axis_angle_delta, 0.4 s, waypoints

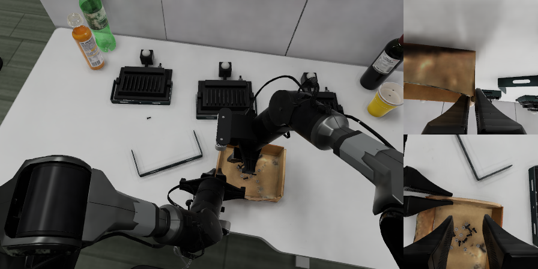R 286 -49 105, -2 37 -93, 100 10 1, 36. L 240 -20 51, 73 -4 -68, -2 100 -8, 6. Camera 13 -28 705, 45 9 -89, 19 -98 0

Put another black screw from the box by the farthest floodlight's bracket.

right position: -2.7 -5.3 -5.9; rotation: 0.08 0.10 0.99 13.2; gripper: 3.6
left position: 0.0 0.0 0.0; rotation: 0.41 -0.83 -0.38 0.1; gripper: 0.3
